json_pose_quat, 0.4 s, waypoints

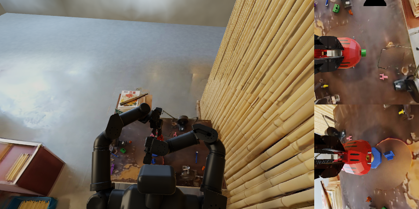R 433 20 229, 53 -12 -84, 23 97 0, 29. L 497 6 226, 0 0 -100, -22 -98 0, 17. Camera -99 -3 1261, 66 1 -75, 5 -100 2
{"right": {"position": [0.433, 0.020, 0.229], "rotation": [0.284, 0.109, 0.952, -0.032], "gripper": 0.029}, "left": {"position": [0.497, 0.006, 0.226], "rotation": [0.002, 0.994, -0.111, 0.002], "gripper": 0.017}}

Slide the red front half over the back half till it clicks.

{"right": {"position": [0.435, 0.020, 0.231], "rotation": [0.290, 0.108, 0.950, -0.033], "gripper": 0.000}, "left": {"gripper": 0.000}}
